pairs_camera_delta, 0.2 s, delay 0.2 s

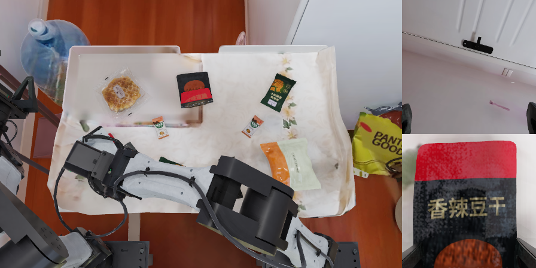R -196 78 869, -25 -1 97, 77 -60 20, 70. L -379 -131 750, 14 -90 42, -24 -44 -86, 97. Camera 864, -1 -32 -95

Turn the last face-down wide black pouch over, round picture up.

R: position x=+1 y=+0 z=+1 rotation rx=+0.0 ry=+0.1 rz=+0.1 grip=+28 | L: position x=+0 y=+0 z=+0 rotation rx=+0.0 ry=+0.1 rz=-0.1 grip=+1
